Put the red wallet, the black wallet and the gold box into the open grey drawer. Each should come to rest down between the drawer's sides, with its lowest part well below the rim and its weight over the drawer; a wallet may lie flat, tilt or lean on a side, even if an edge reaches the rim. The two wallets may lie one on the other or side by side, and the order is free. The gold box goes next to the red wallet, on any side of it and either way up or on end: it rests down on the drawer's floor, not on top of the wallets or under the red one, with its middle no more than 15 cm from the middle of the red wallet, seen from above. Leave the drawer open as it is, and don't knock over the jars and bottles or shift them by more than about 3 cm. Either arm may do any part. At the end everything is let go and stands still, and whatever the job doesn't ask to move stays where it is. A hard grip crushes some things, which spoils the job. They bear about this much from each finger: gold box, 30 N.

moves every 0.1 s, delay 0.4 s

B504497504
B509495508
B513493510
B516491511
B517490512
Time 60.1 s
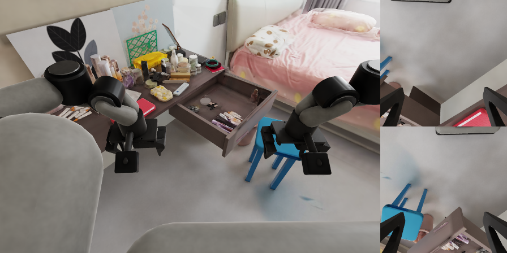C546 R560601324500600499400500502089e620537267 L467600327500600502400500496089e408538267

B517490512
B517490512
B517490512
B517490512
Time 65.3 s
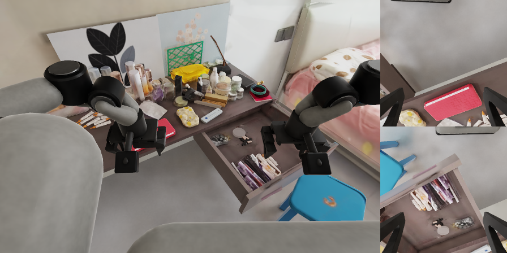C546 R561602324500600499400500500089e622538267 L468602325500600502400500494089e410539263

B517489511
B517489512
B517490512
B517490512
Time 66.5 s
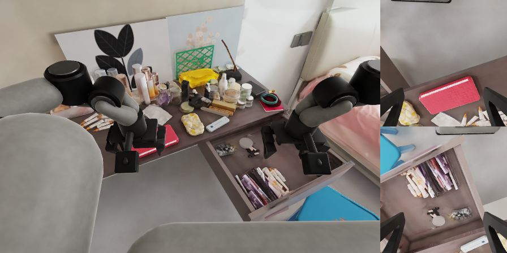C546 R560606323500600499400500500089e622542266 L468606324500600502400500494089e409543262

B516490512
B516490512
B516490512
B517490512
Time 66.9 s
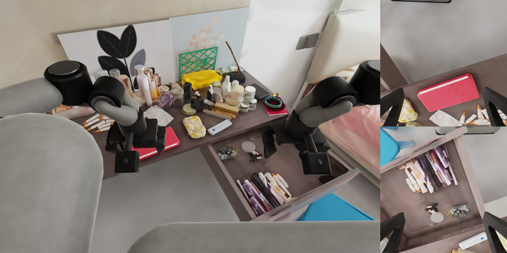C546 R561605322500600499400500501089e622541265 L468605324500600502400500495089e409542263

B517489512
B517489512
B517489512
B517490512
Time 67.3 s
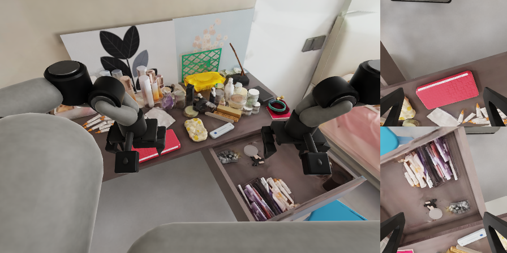C546 R561604323500600499400500501089e622540266 L468603325500600502400500495089e409541263

B516490512
B516490512
B516490512
B516490512
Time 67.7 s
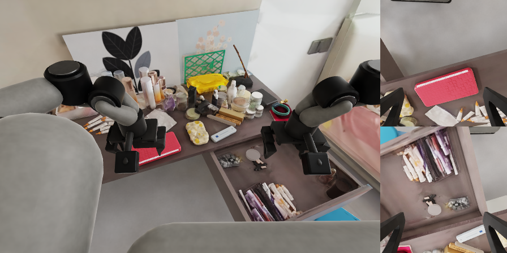C546 R562603322500600499400500501089e623539265 L470603324500600502400500495089e411540262

B517490512
B517490512
B517490512
B517490512
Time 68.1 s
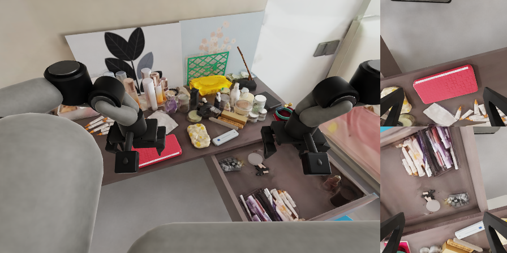C546 R560606322500600499400500502089e621542263 L468605324500600502400500496089e408543263

B516490512
B512492508
B508495505
hold
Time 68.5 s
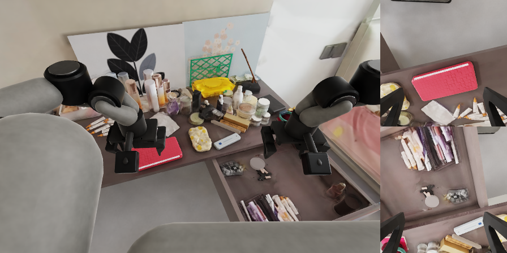C546 R561600324500600499400500500089e623536266 L469599325500600502400500494089e410537263

hold
hold
hold
hold
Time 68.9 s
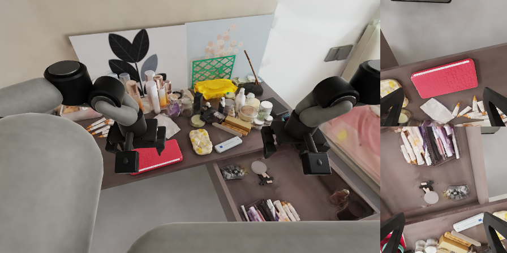C546 R559602320500600499400500501089e620538262 L467601322500600502400500495089e407539260

L499506509500498500467
L498513519500496500467
L496523532499493500479
L497527539499492499500e516526524
L497529544499491499500e519520528
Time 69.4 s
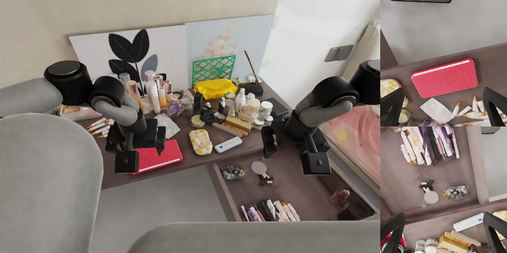C546 R559602320500600499400500501089e620538262 L467602323501600502400501494077e408542262

L499523546501492499500
L500522548501492499500
L502528543500492499500
L500525537500493499500e524507528
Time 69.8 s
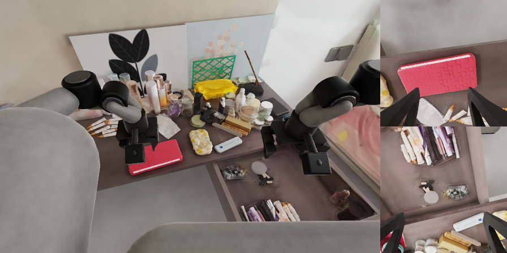C546 R559602320500600499400500501089e620538262 L463615339499600500402499481054e415554270

L501519534500494499500e522498526
L502508527501496499500
L502504521501497499500
L506501510
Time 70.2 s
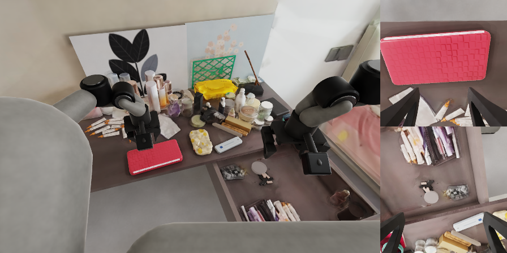C546 R559602320500600499400500501089e620538262 L461626354500600499405499470054e423560280

L501500505e502495504
L501498503e499493502
L499498502
L498499501
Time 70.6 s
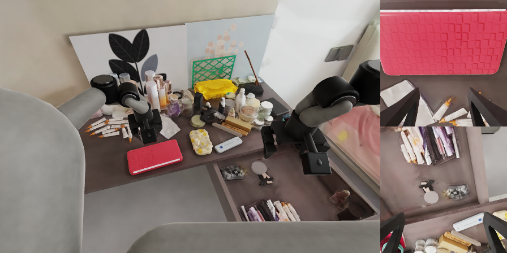C546 R559602320500600499400500501089e620538262 L461629360500600499406499467054e427560285

hold
hold
R493502499502496498460 L496509506
R487505499505491497460 L493517512
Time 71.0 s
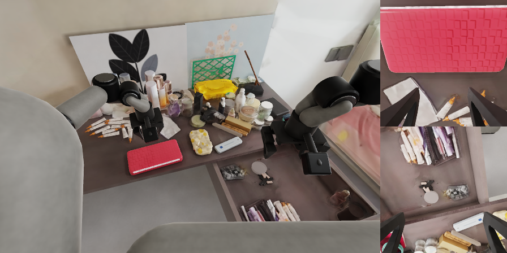C546 R559602320500600499400500501089e620538262 L462628361501600500405501468054e428559286

R474509497508484495474 L493527518500499500500
R469511496510481493494e490523515 L499532523
R463512495510479494500e487522518 L503532515
R465505501512479494500 L509528505
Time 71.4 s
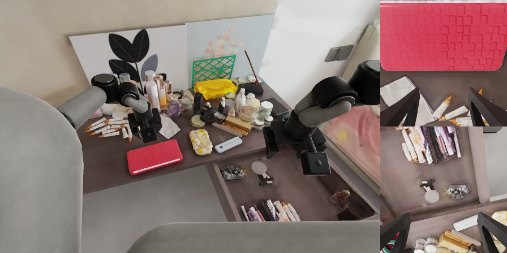C546 R557603320504600504400504494051e619542264 L457633364498600500406498466054e432561289

R466504503513480493500 L514516498
R464508498512479494500 L511513489
R464509498512479494500e481508522 L511507479
R466506502513480493500e480500524 L506505472
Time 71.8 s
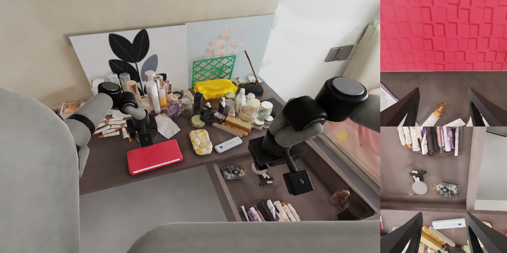C546 R546608318511598517405515472049e615550269 L456644368498600500406498466054e438565292

R467506503512480493500 L505502470
R467506504512480493500 L506503469
R466508501512480492500e474501525 L505503475
R467508502513480492500e473498525 L503504481
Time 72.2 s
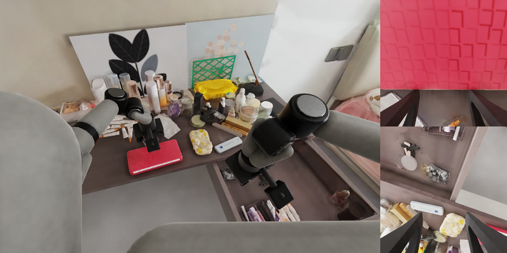C546 R531613316512592537421532447049e606558278 L461645363501600502406501467054e435569287

R466506503513480493500 L501503488
R465507501511480493500 L501504491
R465509499511480493500 L501504493
R465508501513479493500 L501504494
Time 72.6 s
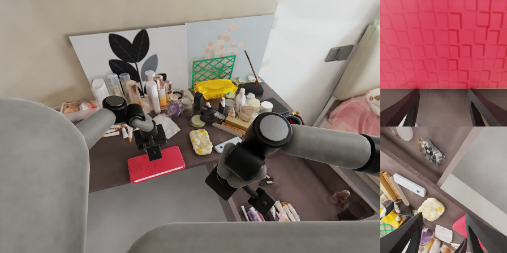C546 R519617315509583554442549435049e596559286 L463645356500600502406501467054e429569282

R465508500512480493500e465498519 L501494494
R465508498512480493500e463493520 L501484494
R464506500512480493500 L499467492
R464507500512480493500 L495455489500502500500
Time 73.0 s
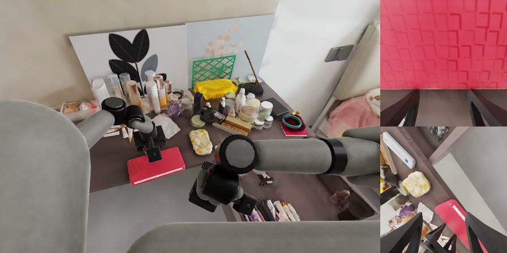C546 R508621314501575566464562430049e585561293 L463645356500600502406501466054e428569280

R465512499513480493500 L487449477501507501500
R466514500514481494500e460495510 L480452465501510502500e466448476
R468520501516484496500e460495508 L478457455500511502500e467443470
R468517509520486498500 L479456457501510501500
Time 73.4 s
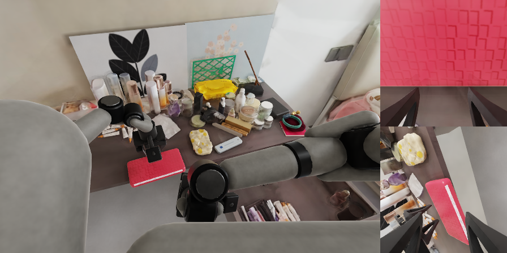C546 R495625314489563577490576436049e572561298 L464636350502600499405501468054e423563277

R473520514522490501500 L481453458501510501500
R479527509521492503500 L481454458501510500500
R486525509518496505500 L482458464501509500500
R488520510516499506500e475515490 L484463469501508501500
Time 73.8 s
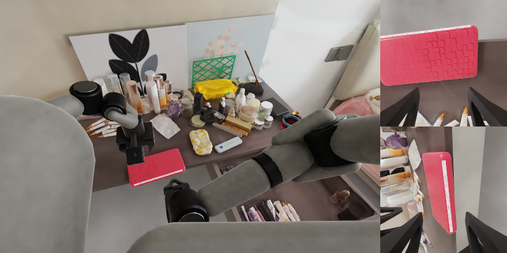C546 R484632316475545586509589456049e558563299 L457619334500600499402500481054e412544267

R490512507512499505500e477508493 L490473479501506501500
R492508505508499503500 L494481486501504501500
R494502503504500502500 L497490494
R497501499 L501495498
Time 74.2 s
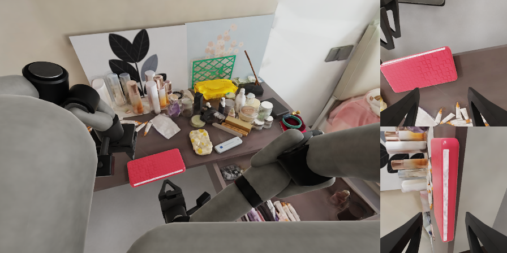C546 R479643321468520593506598481049e550569296 L451603319500600499400500494054e408523256

R498499498 L501498501
R498499499 L502498501
R498499499 L502498501
R498499500 L502498501
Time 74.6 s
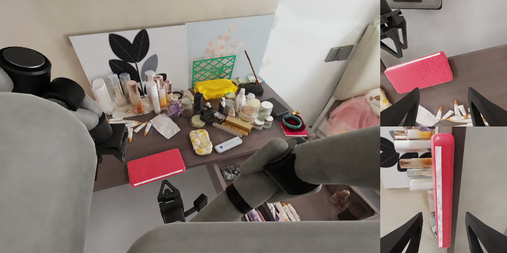C546 R477645322468514594504599487049e545572294 L449599315499600499400499496054e409515252

R499499500 L502498501
L502498501
hold
hold
hold
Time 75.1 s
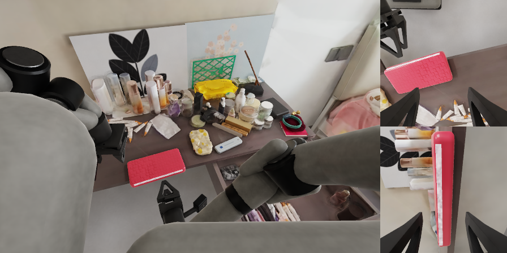C546 R477645322467513594504599488049e544572294 L449599315500600500400500497054e409515252

R495501506502500501500
R491502513504501502500
R487502519504501502500
R485502521503500502500e479495498
R488501520e481492500
R491500518501500500500
R495498515
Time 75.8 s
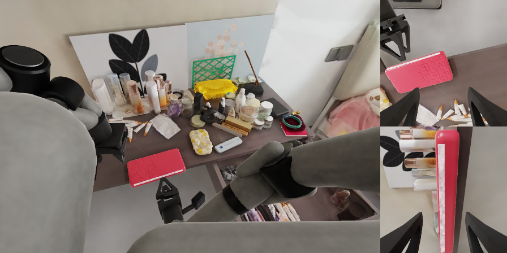C546 R474645327468507594502600493049e542572293 L449598315500600500400500497054e409515252

R498500509500501500500
R498501503
R499501502
hold
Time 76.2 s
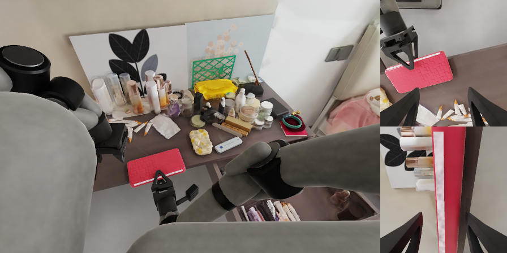C546 R471646334468503595500600496049e537571293 L449598315500600500400500497054e409515252

hold
R500501500499500500460
R500501500499500500460
R500501500500500500464
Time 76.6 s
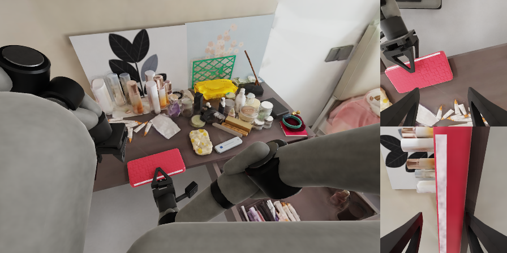C546 R470645334468503595500600497049e536571293 L449598315500600500400500497054e409515252

R500500500500500500483
R500500500500500500483
R500499500500500500483
hold
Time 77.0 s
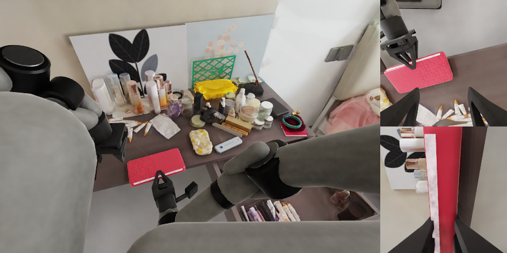C546 R470646334468503595500600496018e536571293 L449598315500600500400500497054e409515252

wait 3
R501490499498500499490
R501480497496500498490
R512466496492503498490
R524457496490506497490
R546470494490510498490
R562484494490515499490
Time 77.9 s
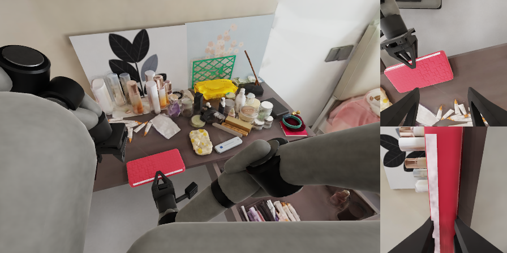C546 R470643332467508594501600492018e539567295 L449598315500600500400500497054e409515252

R571496491489518499490
R569495490489518500490
R566489490491518501490e493429509 L501499499
R563484489491517500490e504439506 L502499498
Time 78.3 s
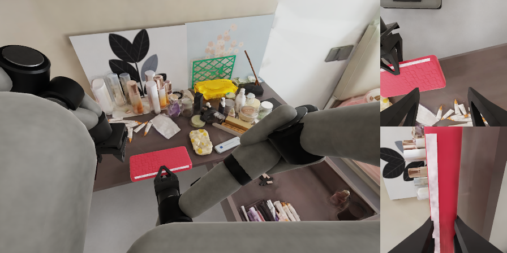C546 R483631328479524595499597476018e547554302 L449598315500600500400500497054e409514252

R553479493493515501490e530464500 L500502498
R558487491490517502490 L500504499
R571495488488518500490 L500504499
R570493488488518500490 L499502500
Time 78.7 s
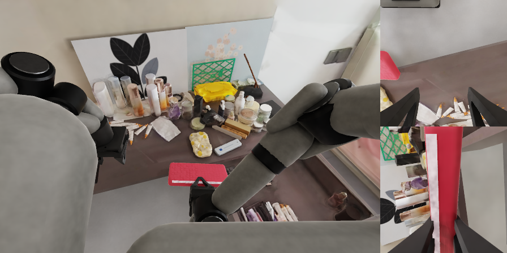C546 R510637324503541591492591460018e557546305 L448602318499600501400499499054e408517255

R567492487489518501490e551475480
R568492487489518500490e553476474
R559493489490516500490
R549491493493514501490
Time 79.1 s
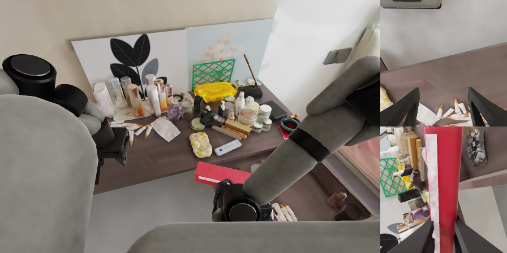C546 R536634318523556579477582448018e573534301 L448604317499600500400499498054e408518255

R534492495495510501490e528487478
R526495494496507500490e525495480
R512497498498503500490
R503498498
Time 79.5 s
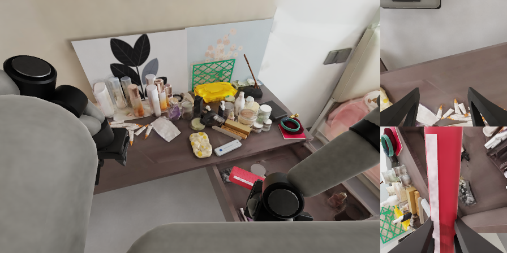C546 R557633314537566565465575443018e588527293 L448604317499600500400499498054e408518255

R498498500
R498498501
R499498501
R499498501
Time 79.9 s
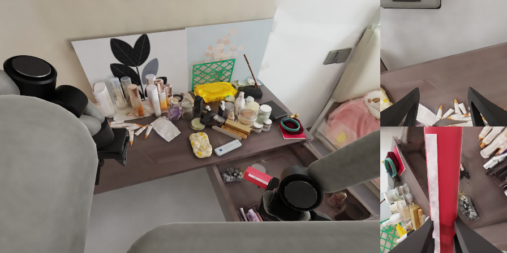C546 R562632313540568561463573443018e593525289 L448604317499600500400499498054e408518255

R499498501
R499498500
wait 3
B504501494
B509502488
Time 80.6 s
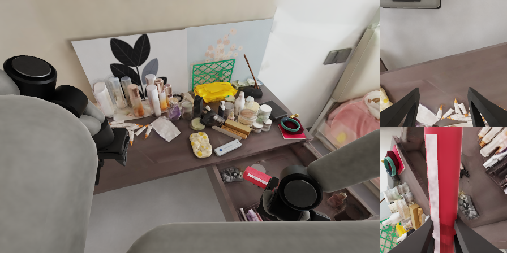C546 R561632313540568562463573443018e593525289 L448604317499600500400499498054e408518256

B513503483
B517504482
B518504481
B518505481
B518505481
B518505481
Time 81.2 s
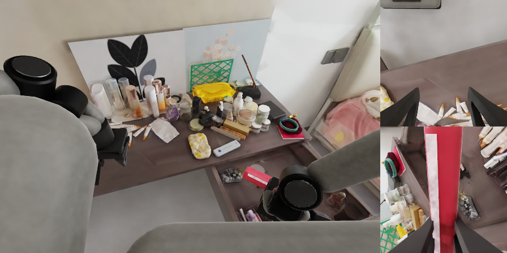C546 R562632313540568561462573443018e593525289 L449604319499600500400499499054e408518257

B518505481
B518505481
B518505481
B518505481
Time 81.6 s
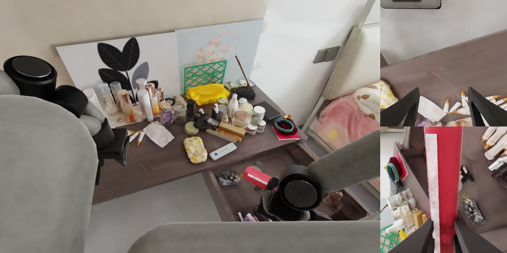C546 R568630310540568561463573443018e600523286 L455602315499600500400499499054e414516254

B518505481
B518505481
B518505481
B518505481
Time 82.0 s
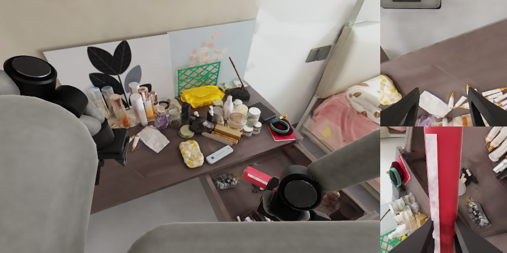C546 R565634314540568561463573443018e597527290 L452606319499600500400499499054e411520257

B518505481
B518505481
B518505481
B517505481
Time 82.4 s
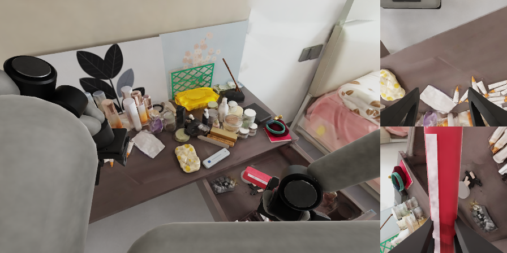C546 R564635309541568560462573444018e595528284 L451607316499600500400499501054e409522255

B517505481
B517505481
B518505481
B518505481
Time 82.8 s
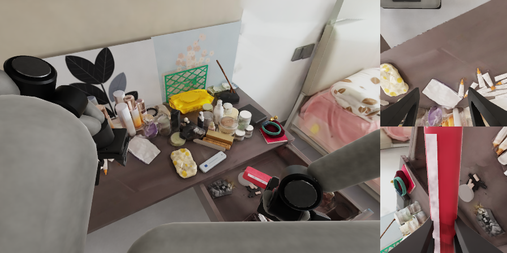C546 R563631314541568561462573443018e595524289 L451603320499600500400499500054e409517258

B518505482
B518505482
B518505481
B518505481
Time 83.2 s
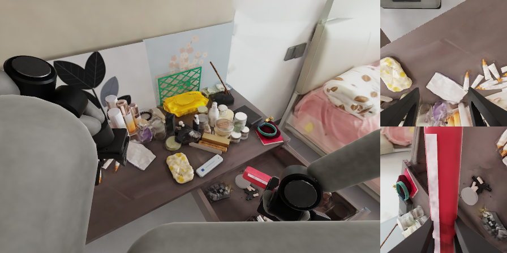C546 R564632317540568561463573443018e596525293 L452604323499600500400499499054e410518261

B518505481
B518505481
B518505481
B518505481
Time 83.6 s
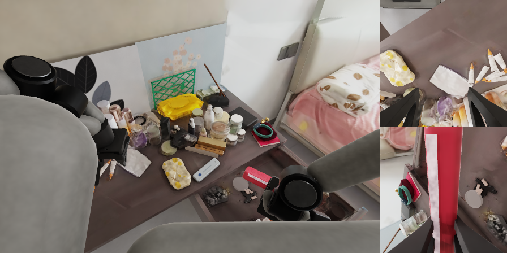C546 R564632314540568562463573443018e595525291 L451604319499600500400499498054e410518257

B518505481
B517505481
B517505481
B517505481
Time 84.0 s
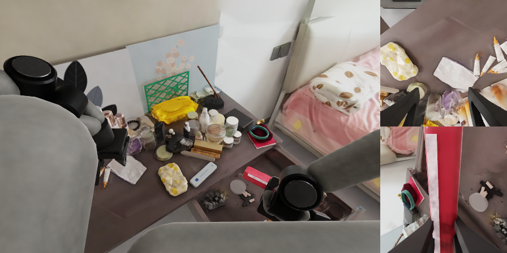C545 R564632316541568561462573444018e595525291 L451604322499600500400499500054e409518261

B518506481
B518506481
B518506481
B518505481
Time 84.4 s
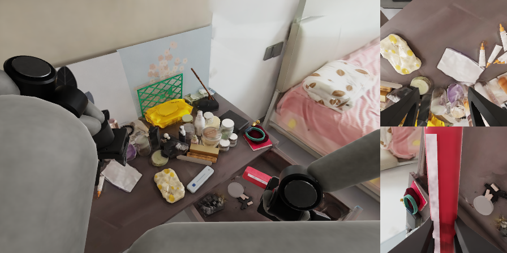C546 R560633315541568561462573443018e592526291 L448605321499600500400499499054e406519259

B518505481
B518505481
B518505482
B517505482
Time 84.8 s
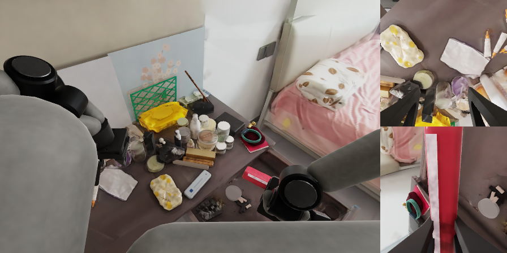C546 R563631314541568561462573444018e595524290 L451603321499600500400499501054e409517260

B517505482
B517506481
B518506481
B518506481
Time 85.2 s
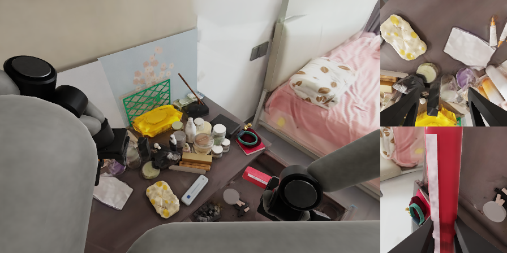C546 R564630314540568561463573443018e595523290 L451602318499600500400499499054e410516256

B518505481
B518505481
B518505481
B518506481
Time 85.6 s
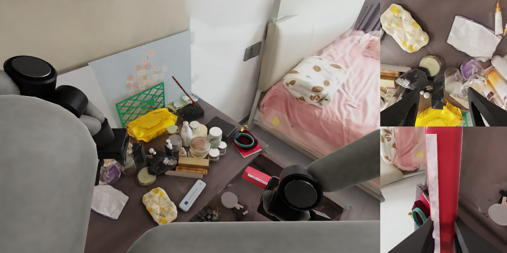C546 R561631313540568561463573443018e592524289 L448603318499600500400499499054e407517256

B518506481
B517506481
B517505481
B517505481
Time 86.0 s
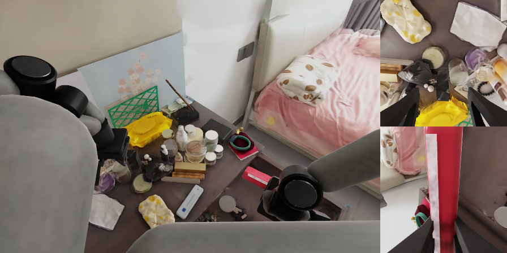C546 R562632313540568561462573443018e594525288 L450604318499600500400499499054e408519256

B517505481
B518506481
B518506481
B518506481
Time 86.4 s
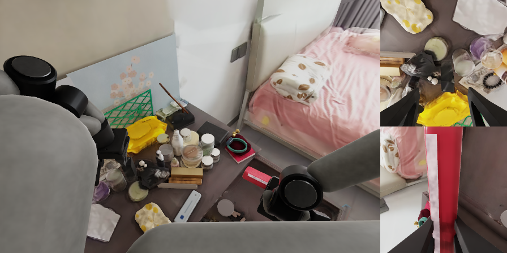C546 R564635313540568561463573443018e595528289 L451607318499600500400499499054e410521256

B518505481
B518505481
B517505481
B517506481
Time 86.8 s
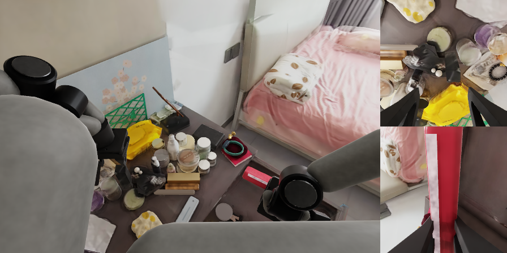C546 R563632314540568561463573443018e594525290 L450604319499600500400499499054e409519257

B517506481
B517506481
B518506481
B518506481
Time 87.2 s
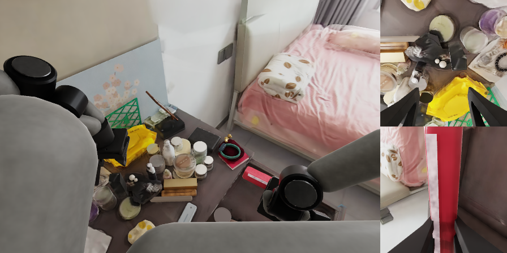C546 R567630313540568561463573443018e598523289 L454602318499600500400499499054e413516256

B518505481
B517505481
B517505482
B517506481
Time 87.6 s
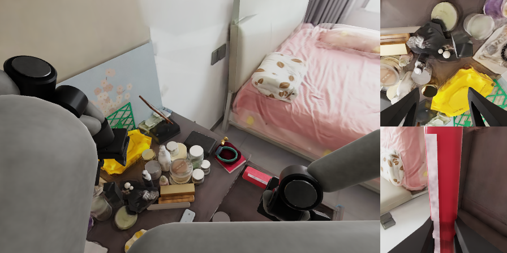C546 R568633315540568561463573443018e600526291 L456605320499600500400499499054e415519257

B517506481
B518506481
B513505487
B509503493
